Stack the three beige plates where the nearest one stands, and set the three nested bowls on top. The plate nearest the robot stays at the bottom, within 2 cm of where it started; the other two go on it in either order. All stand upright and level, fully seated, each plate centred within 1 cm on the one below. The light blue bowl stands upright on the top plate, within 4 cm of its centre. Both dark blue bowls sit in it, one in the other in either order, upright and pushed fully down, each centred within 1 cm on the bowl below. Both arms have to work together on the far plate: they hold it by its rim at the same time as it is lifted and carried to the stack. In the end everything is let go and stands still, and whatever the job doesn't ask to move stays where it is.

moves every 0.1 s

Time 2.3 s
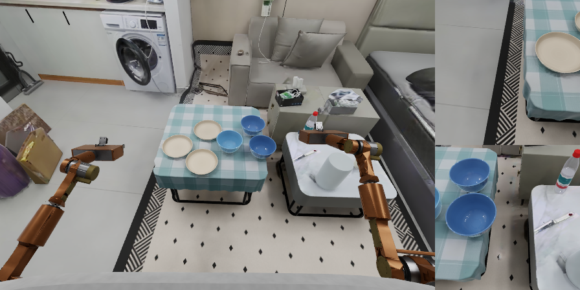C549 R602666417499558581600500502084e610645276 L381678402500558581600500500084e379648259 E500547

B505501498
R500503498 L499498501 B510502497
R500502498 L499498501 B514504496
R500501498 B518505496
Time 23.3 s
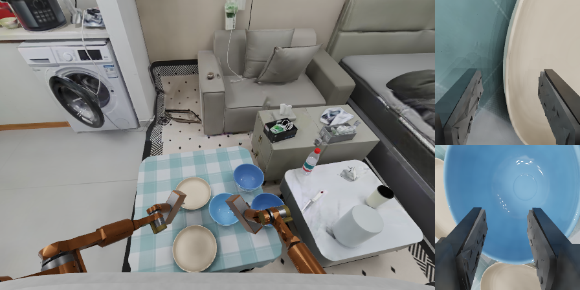C548 R523729353474585545560551438021e582646247 L459758372524585546548448571029e407643282 E500547

L503508506e512493515
L502505504500500500471e506495511
L500501502500500501471
L500500501500500500490
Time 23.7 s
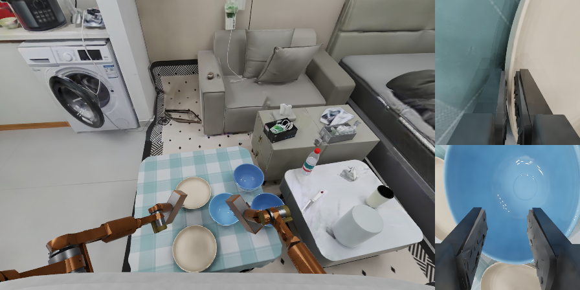C548 R523729353474585545560551438021e582646247 L459760374523586546547448571003e410641286 E500547

hold
hold
hold
L496500496
L494500492
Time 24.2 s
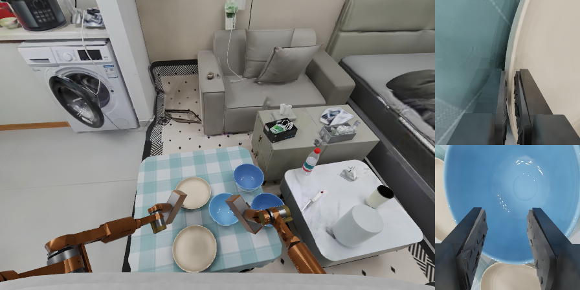C548 R523729353474585545560551438021e582646247 L459760373524585546547448572003e408642284 E500547

L487502481
L482502472
L479502467
L475502464
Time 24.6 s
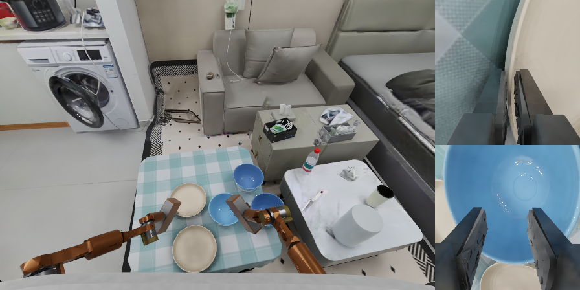C548 R523729353474585545560551438021e582646247 L452760361524585546548448571003e397646273 E500547

L475502465
L477502468
L486501478
L490502485e485499491
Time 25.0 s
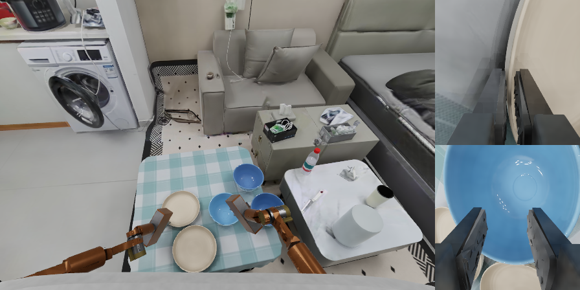C548 R523729353474585545560551438021e582646247 L444760351524585546547448571003e387647262 E500547

L496499493500500500514e489499499
L497499498500500501507
hold
hold
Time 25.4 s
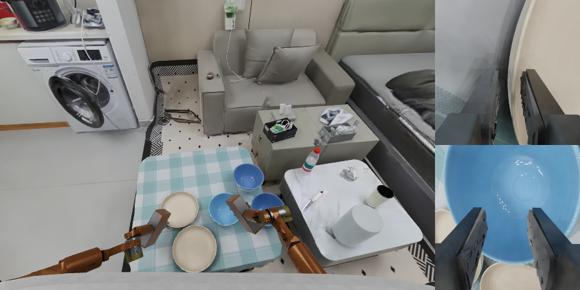C548 R523729353474585545560551438021e582646247 L443760350523586546547449572010e385647262 E500547

hold
hold
L509500502500501500500 B500506505
L517500505 B499510509
L521499507500502499500 B498515513
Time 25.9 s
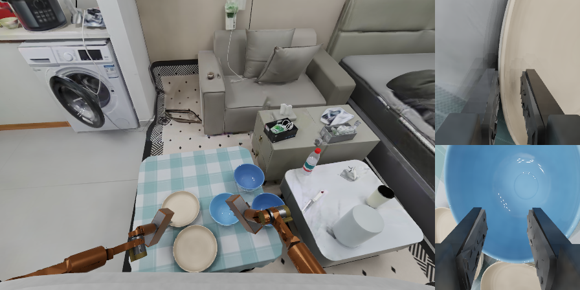C548 R522729353474585545560551438021e581646247 L447760351524585546548448571010e387647263 E500547

L521499507500503499500 B498518515
L520499506 B498518516
L520499506500502500500 B498518517
L522500505500503500500 B498518517
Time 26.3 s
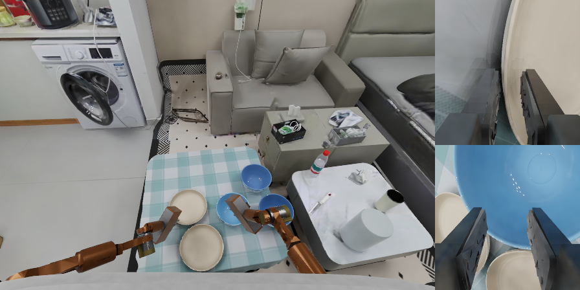C548 R521727354474585545560551438021e580645248 L454758354526585545550448569010e392645269 E500547

L521499506 B498518517
L522499505500502500500 B498519517
L521499505501503500500 B498519517
L521500505 B498519517
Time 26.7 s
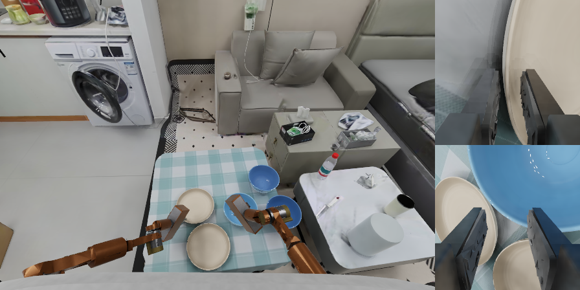C549 R522731350474585545560551438021e580648244 L463762352527585544553448567010e399648270 E500547

L521500505500502500500 B498519517
L522499505 B498518517
L522498505500502500500 B498518516
L521499505500503500500 B498518516
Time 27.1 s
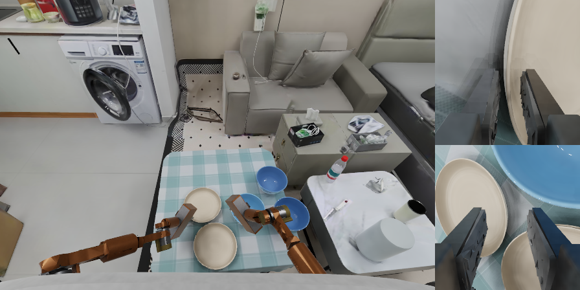C548 R519728353474585545560551438021e578646248 L469760357528585544554448566010e405644275 E500547

L522499505 B498518517
L521499504500502500500e524495505 B497518517
L522499504500503500500 B497518517
L524499503 B497518517
